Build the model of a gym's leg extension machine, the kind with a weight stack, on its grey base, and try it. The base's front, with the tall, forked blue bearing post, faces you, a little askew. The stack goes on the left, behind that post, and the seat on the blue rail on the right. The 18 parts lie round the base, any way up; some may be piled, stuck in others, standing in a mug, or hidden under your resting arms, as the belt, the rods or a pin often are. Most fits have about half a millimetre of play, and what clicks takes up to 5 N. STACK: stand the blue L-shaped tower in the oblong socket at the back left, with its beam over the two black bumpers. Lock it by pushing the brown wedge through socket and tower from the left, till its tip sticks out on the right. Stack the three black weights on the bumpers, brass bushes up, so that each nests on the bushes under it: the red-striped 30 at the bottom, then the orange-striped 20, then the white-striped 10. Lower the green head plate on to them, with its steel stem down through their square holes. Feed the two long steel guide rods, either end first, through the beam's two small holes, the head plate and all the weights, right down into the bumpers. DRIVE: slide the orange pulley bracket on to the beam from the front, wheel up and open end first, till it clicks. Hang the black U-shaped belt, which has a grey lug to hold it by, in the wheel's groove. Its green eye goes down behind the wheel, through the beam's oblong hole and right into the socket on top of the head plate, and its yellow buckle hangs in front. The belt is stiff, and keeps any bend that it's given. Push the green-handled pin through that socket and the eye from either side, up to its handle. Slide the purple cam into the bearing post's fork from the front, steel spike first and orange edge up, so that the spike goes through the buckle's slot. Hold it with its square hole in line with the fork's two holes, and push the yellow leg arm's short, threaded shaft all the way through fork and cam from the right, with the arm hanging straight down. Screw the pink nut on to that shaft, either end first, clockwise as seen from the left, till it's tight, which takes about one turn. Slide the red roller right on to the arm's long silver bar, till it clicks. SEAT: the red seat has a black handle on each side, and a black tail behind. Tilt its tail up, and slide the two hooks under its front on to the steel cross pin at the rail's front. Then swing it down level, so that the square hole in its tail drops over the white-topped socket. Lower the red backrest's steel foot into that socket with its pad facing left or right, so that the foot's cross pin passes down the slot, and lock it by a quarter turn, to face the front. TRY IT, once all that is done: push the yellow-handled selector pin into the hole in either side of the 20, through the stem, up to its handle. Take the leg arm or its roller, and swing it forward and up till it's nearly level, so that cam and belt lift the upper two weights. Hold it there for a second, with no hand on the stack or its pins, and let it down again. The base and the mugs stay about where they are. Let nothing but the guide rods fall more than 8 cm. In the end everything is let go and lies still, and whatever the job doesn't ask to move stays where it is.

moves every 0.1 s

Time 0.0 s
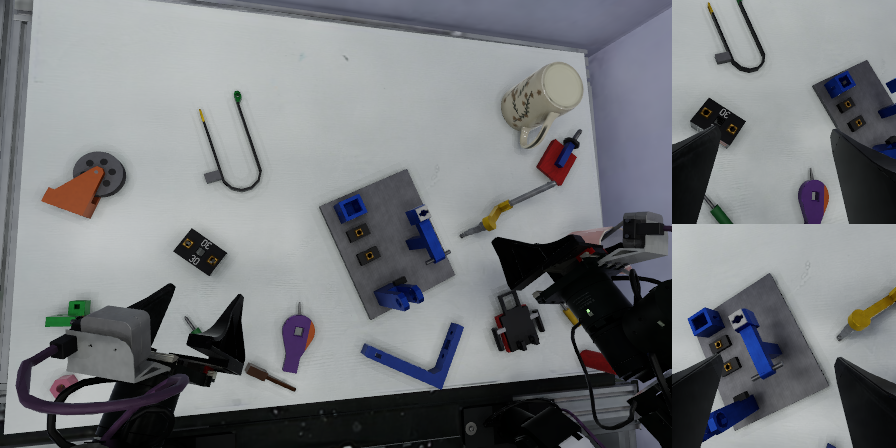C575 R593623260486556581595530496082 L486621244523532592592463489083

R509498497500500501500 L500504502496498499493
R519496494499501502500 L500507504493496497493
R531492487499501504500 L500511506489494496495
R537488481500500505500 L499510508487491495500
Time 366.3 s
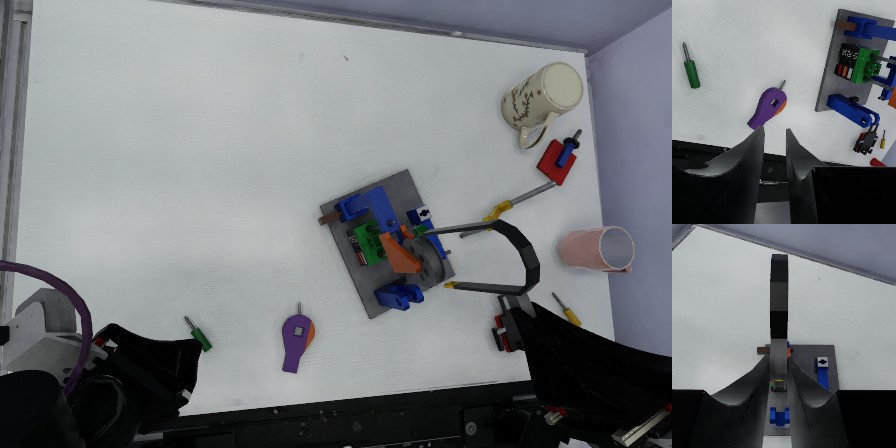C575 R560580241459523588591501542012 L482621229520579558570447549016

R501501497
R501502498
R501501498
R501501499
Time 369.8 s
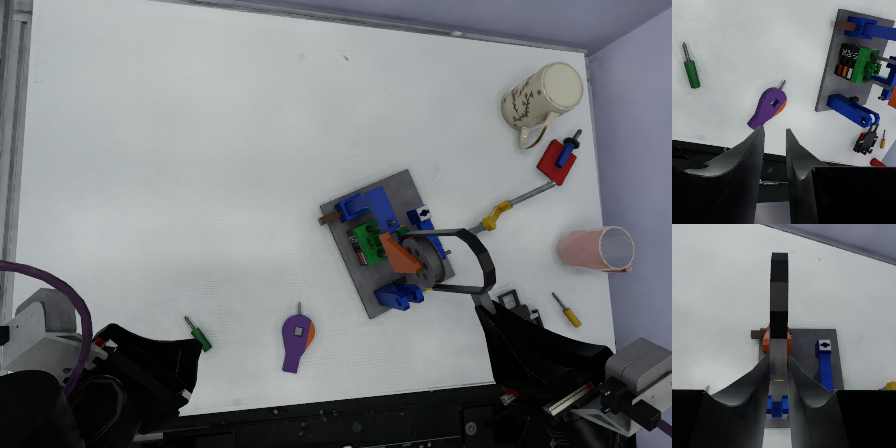C575 R561596241461526588591499541012 L482621229520579558570447549016

R497502503
R498499503
R498498503
R498498503
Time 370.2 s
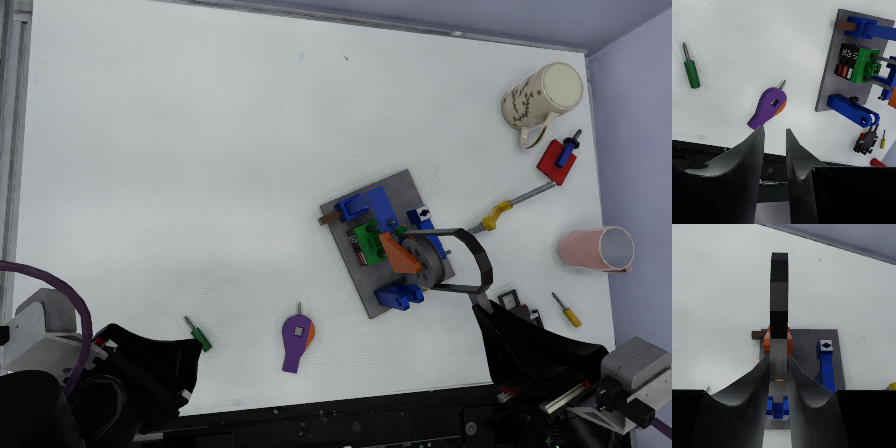C575 R561597241460525588591500541012 L482621229520579558570447549016

R498498502
R498498501
hold
hold
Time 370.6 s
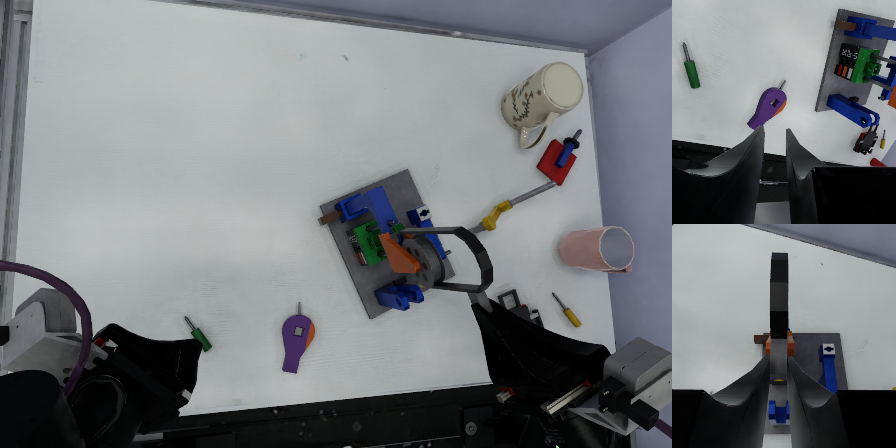C575 R560596241460523589591501541012 L482621229520579558570447549016

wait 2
R500502502498500498490
R499504505496500498490
R498505507494500497490
R497505507492500496490
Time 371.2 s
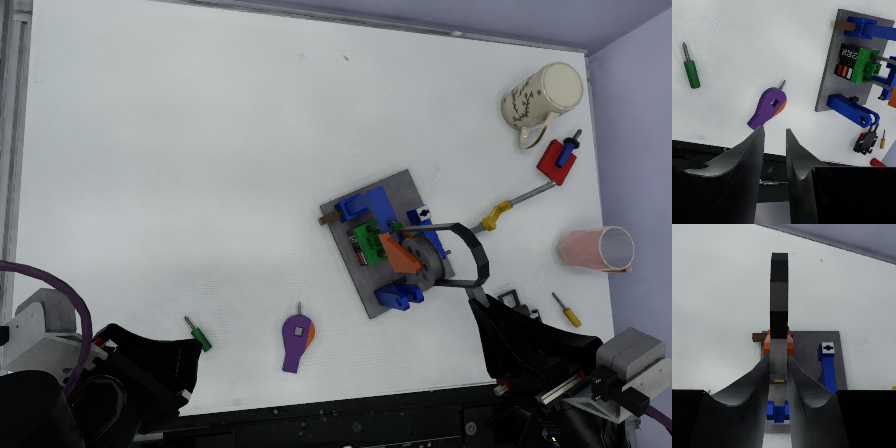C575 R560598243460526588591500541012 L482621229520579558570447549016

R497503505493500497490
R499502502495500499490
R501504500496500499490
R501506499497500499490
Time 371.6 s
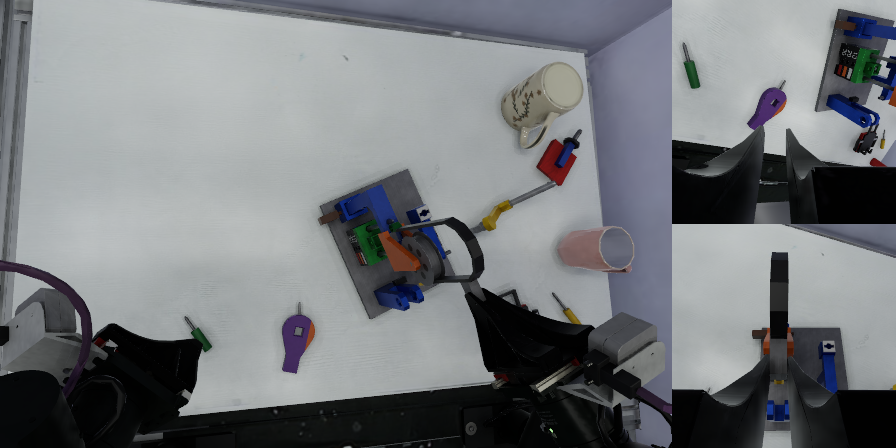C575 R559598244461529587591501541012 L482621229520579558570447549016

R499507498497500499490
R498509497497500499490
R499511498497500499490
R501512499497500498490
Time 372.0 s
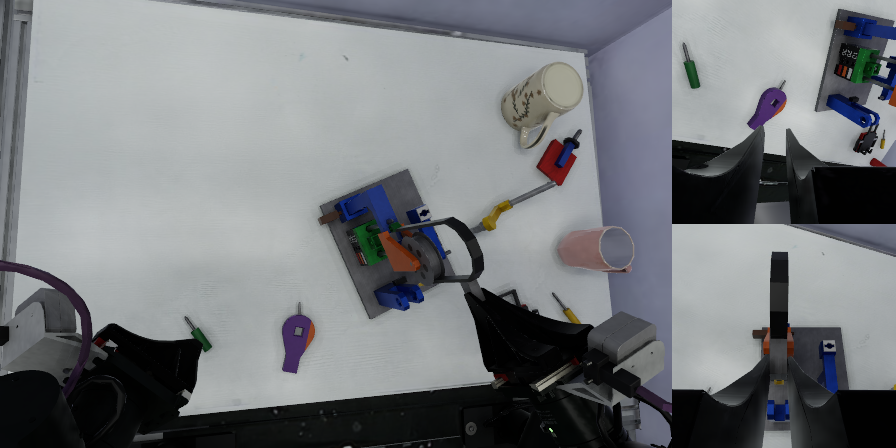C575 R559599244461529587591501541012 L482621229520579558570447549016

R502514500497500498490
R501515499
R500515499
R500515499
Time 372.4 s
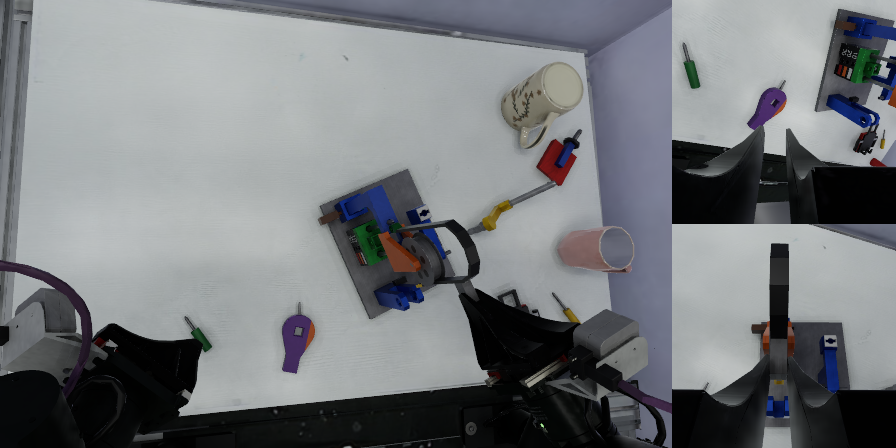C575 R559602244460531587591500541012 L482621229520579558570447549016

R499512500
R499509500
R500505500
R500504500
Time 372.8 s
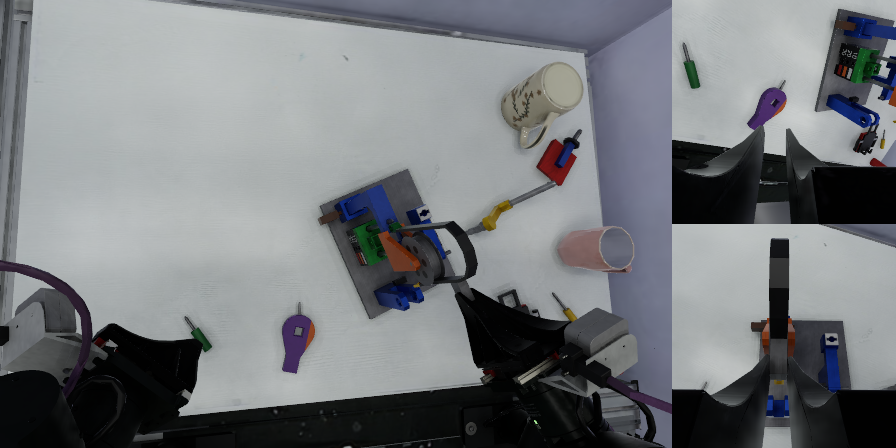C575 R559603244461531587591500541012 L482621229520579558570447549016

R500504499
R500504499
R500504500
R500504500
R500504500
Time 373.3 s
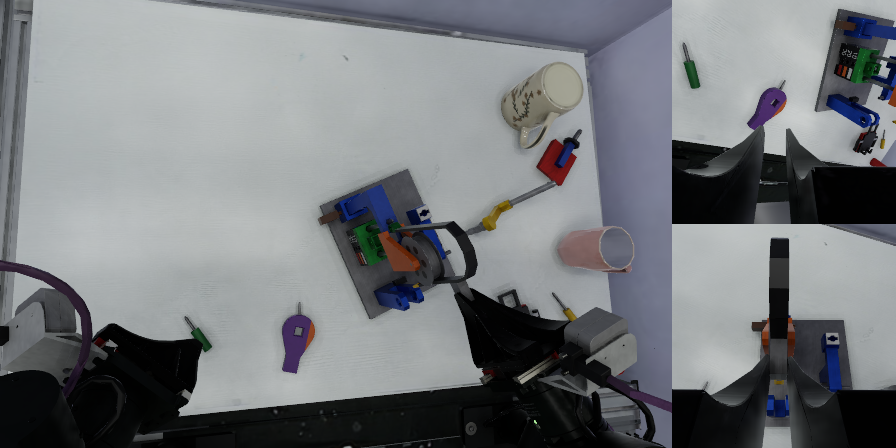C575 R559604244461531587591501541012 L482621229520579558570447549016

R500503500
R500503500
R500502500
R500502500
R500502500
R500502500
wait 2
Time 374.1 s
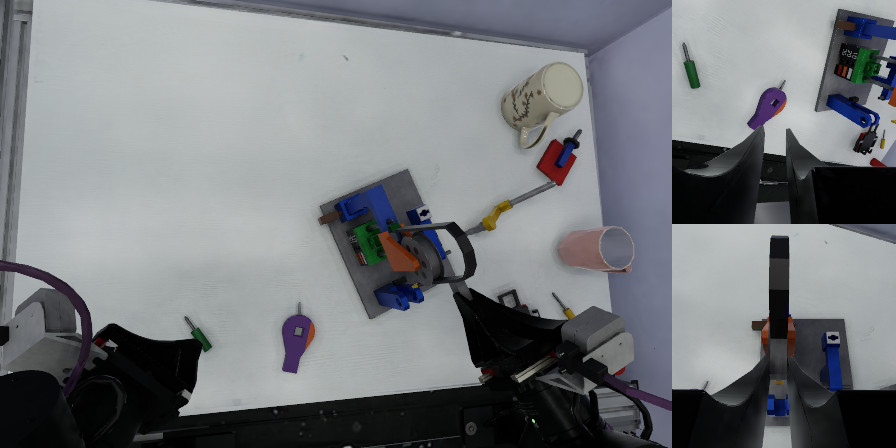C575 R559604244461531586591501541012 L482621229520579558570447549016

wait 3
R500504500
R500508501498500499490
R500512502497500499490
R499515503497500499490
R499516503496500499490
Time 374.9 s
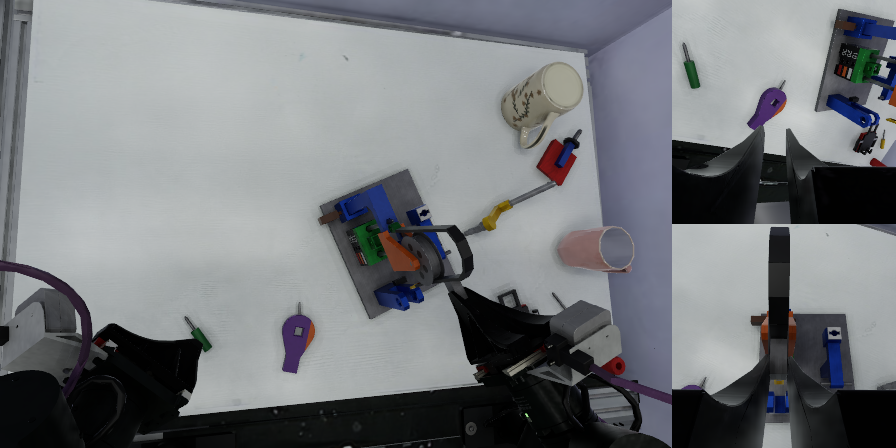C575 R559607244461534585591500541012 L482621229520579558570447549016

R499515503497500499490
R499508503
R499507503498501500490
R499507503
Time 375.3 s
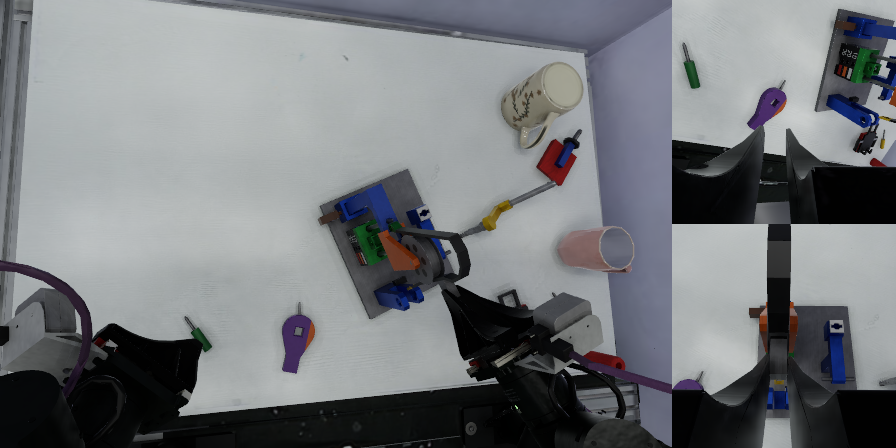C575 R559611244462538584591500541012 L482621229520579558570447549016

R499507503498501500490
R499508503
R499508504498500500490
R498507504
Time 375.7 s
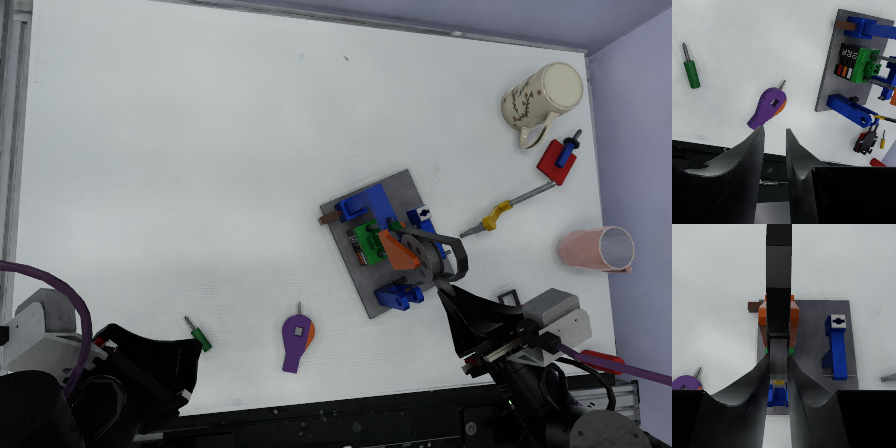C575 R559613244462540584591500541012 L482621229520579558570447549016

R498504504
R498501504
R498501504
R498500504
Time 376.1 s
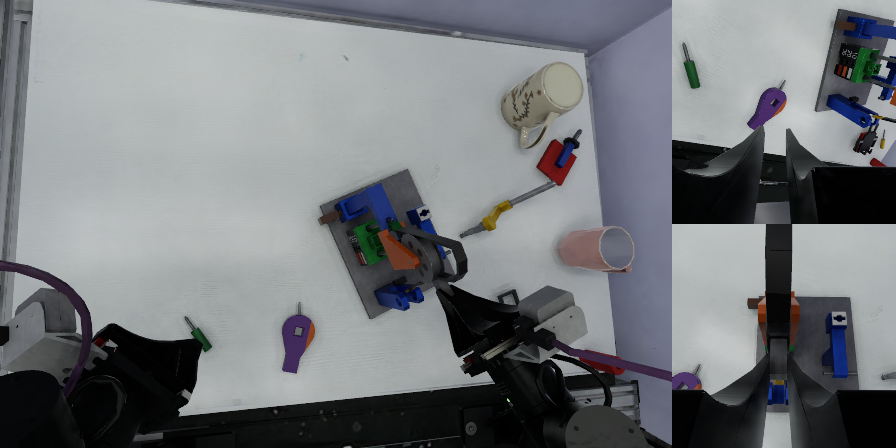C575 R559614244462541583591500542012 L482621229520579558570447549016

R498500504
R498498504
R498497504
R498496504502501502490
R498496504502501502490
R498496504502501502490
R498496504502501502490
R498496504502501502490
R498496504
R497495501501500501490
R496493498500499500490
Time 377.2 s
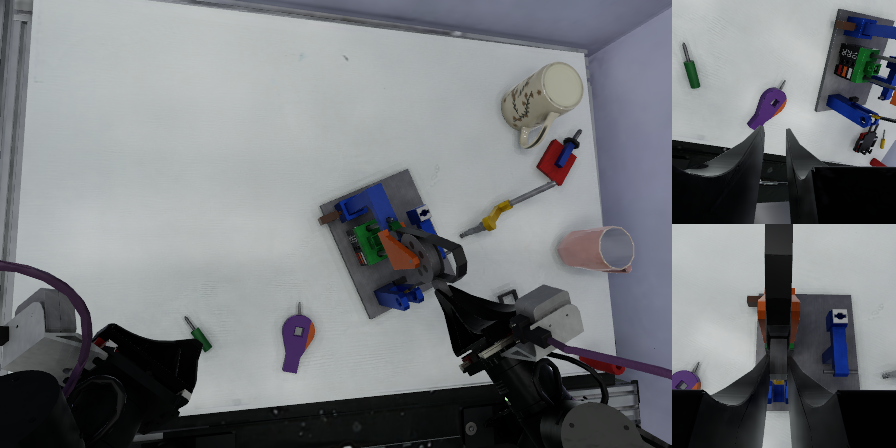C575 R559615244462542582591499542012 L482621229520579558570447549016

R497494499
R498495499
R498494500
R498495500
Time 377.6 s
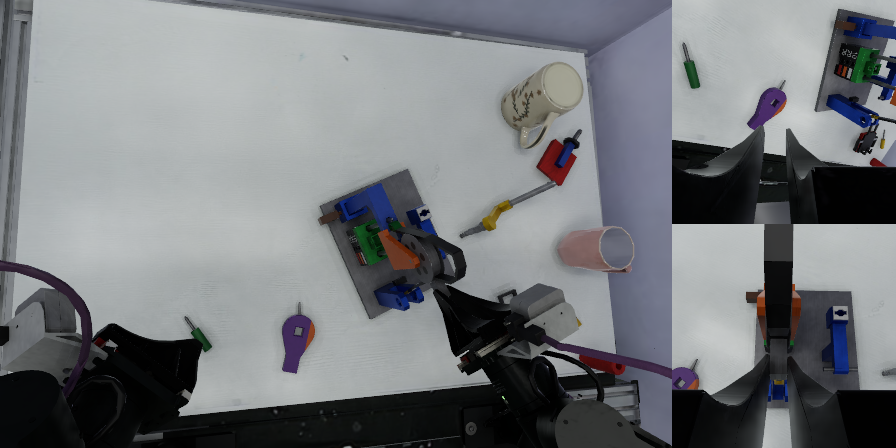C575 R559616244463544582591499542012 L482621229520579558570447549016

R496496499
R495497498
R497498500
R499500501
R499501501
R498500501502500502490
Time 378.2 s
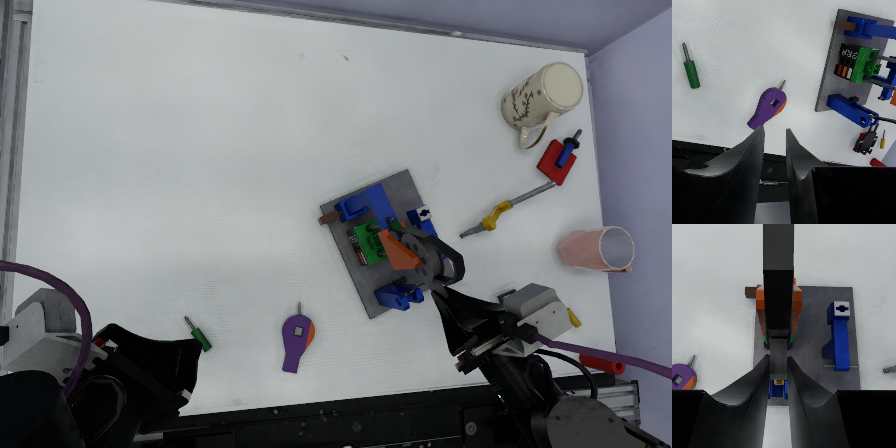C575 R559619243463545581591498542012 L482621229520579558570447549016

R497498502503500503490
R496497502503500503490
R496495502504500503490
R496492502504500503490
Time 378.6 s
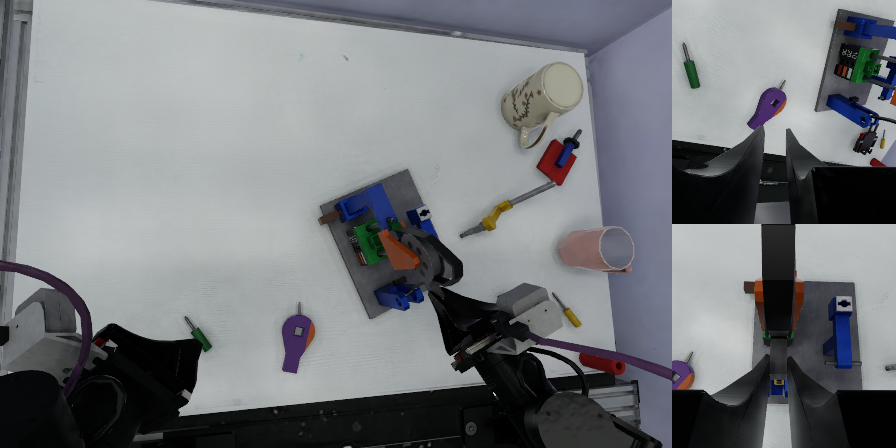C575 R559621243463546581591498542012 L482621229520579558570447549016

R496489503504500504490
R496488503504500504490
R496488502504500503490
R496488502504500503490
R496488502504500503490
R496488503504501504490
R496488503504501504490
R497488503504501504490
R497488503503501503490
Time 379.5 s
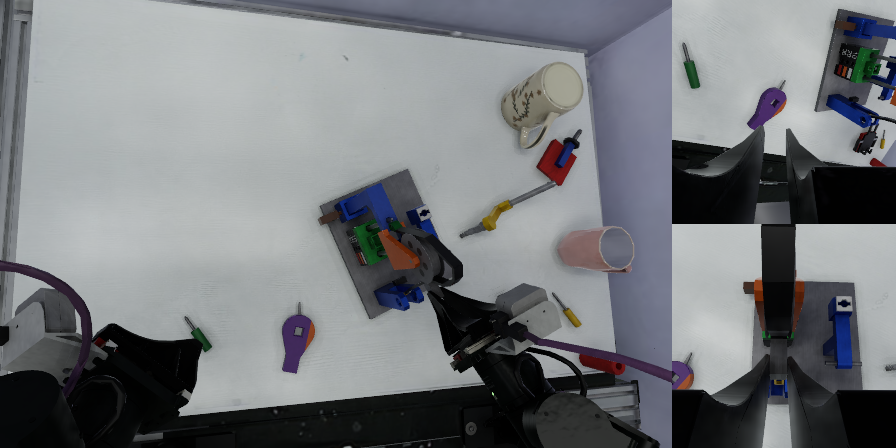C575 R559621243463545581591498542012 L482621229520579558570447549016

R497489503503501503490
R497489503503501503490
R497489503503501503490
R497490503503500503490
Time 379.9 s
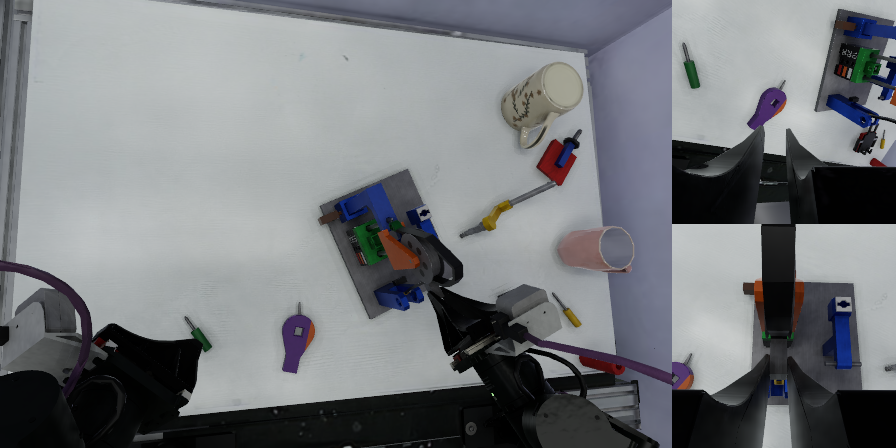C575 R559621243464545581591498542012 L482621229520579558570447549016

R497490503503500503490
R497490503502500503490
R497490503502500504490
R497490503503500504490
R496490502503500503490
R496490502502500503490
R498492501499500502490
R501493501495501500490
R500491500492500499490
R500489500490500498490
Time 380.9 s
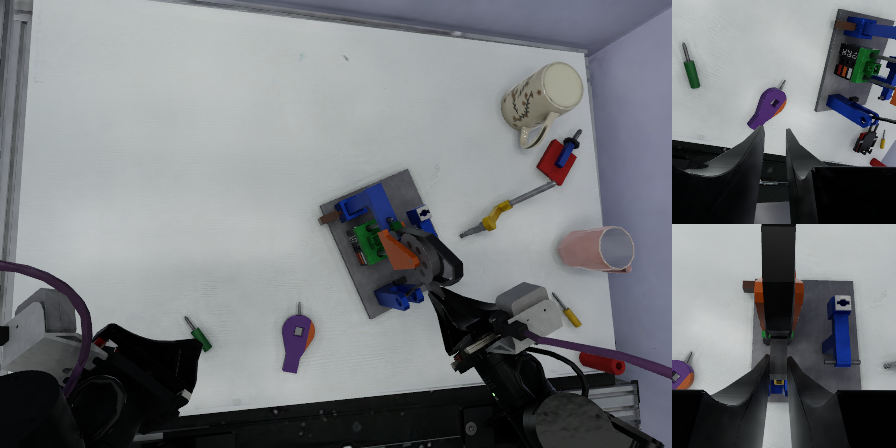C575 R559620243464548580591497542012 L482621229520579558570447549016

R500489500489500497490
R500491500488500497490
R501499499486500495490
R502505497484499494490
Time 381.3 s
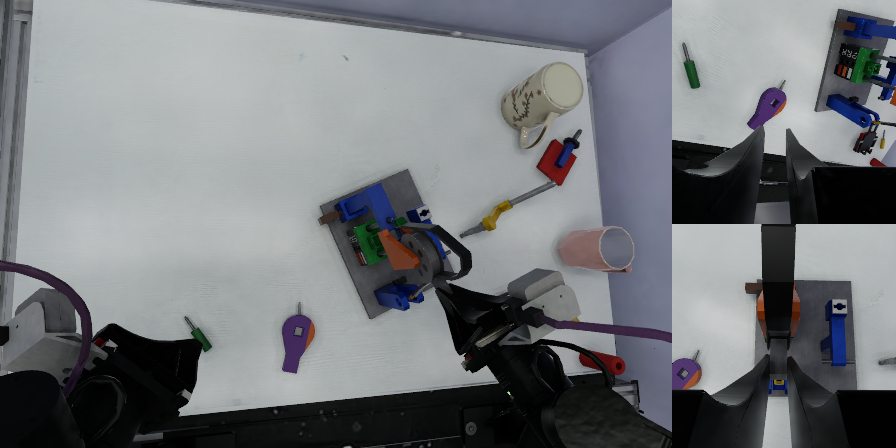C575 R558614245466553578591498542012 L482621229520579558570447549016

R502507496484500494490
R502506496484500495490
R502506496485500495490
R502505496485500495490
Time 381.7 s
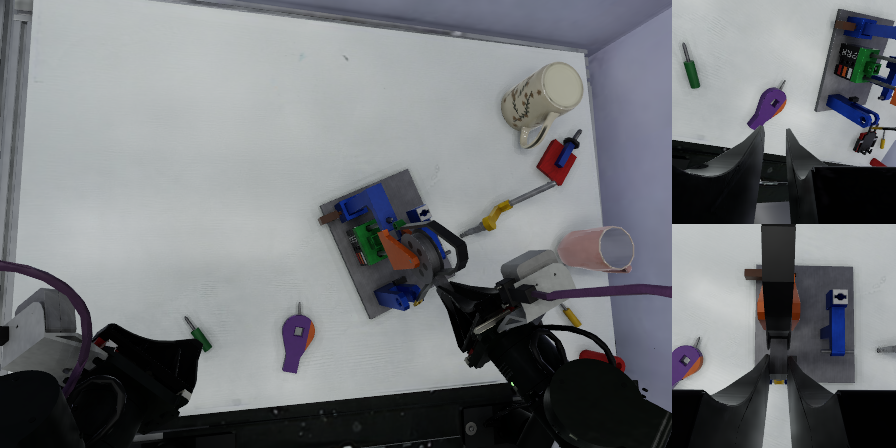C575 R558613245468561573591498542012 L482621229520579558570447549016

R503506495488500496490
R503508494490500497490
R504510493492500498490
R504510493492500498490
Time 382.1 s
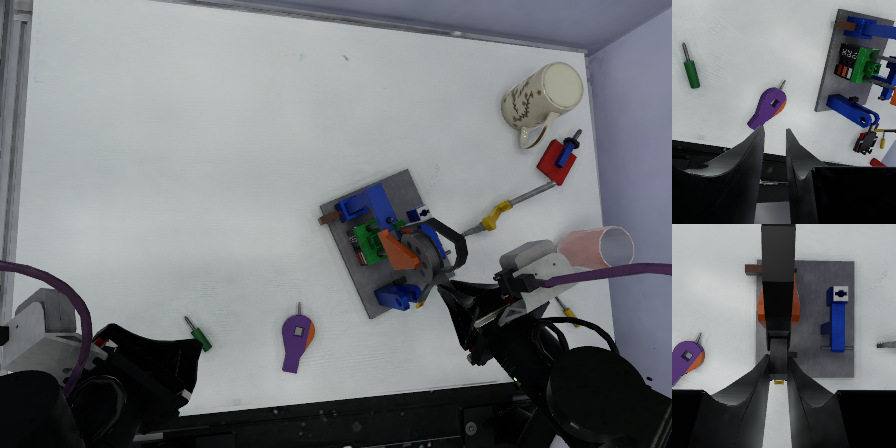C575 R558612246469564570591499542012 L482621229520579558570447549016

R503510493493500498490
R503510493493500498490
R503509494494500498490
R503507495495500498490
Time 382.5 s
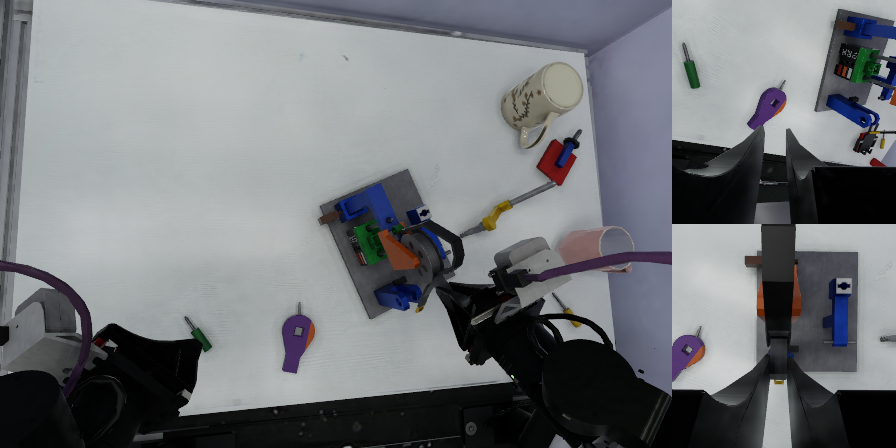C575 R558614245470567567591500541012 L482621229520579558569447549016

R502503496497500499490
R502501497
R502501498
R502500498
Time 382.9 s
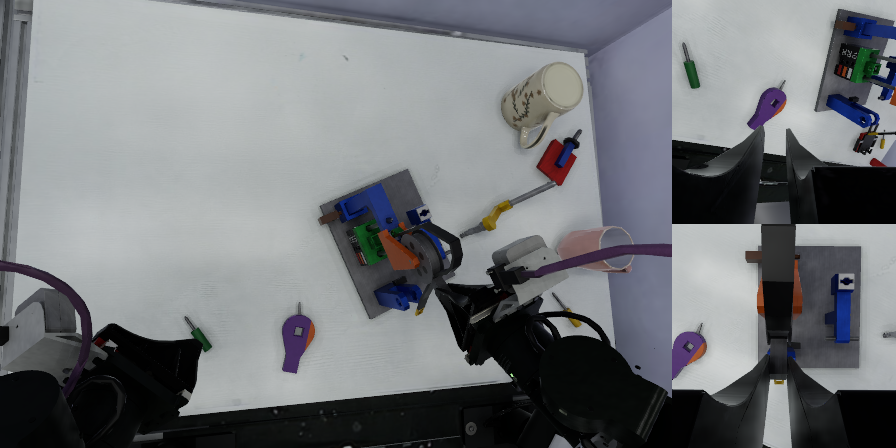C575 R558615244470569566591500541012 L482621229520579558569447549016

R502500498
R502500498
R502500498
R502500498
R502500499
R502500499
R502500499
R502500499
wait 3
R501499500499500499490
R500499500497499498490
R499500500496499498490
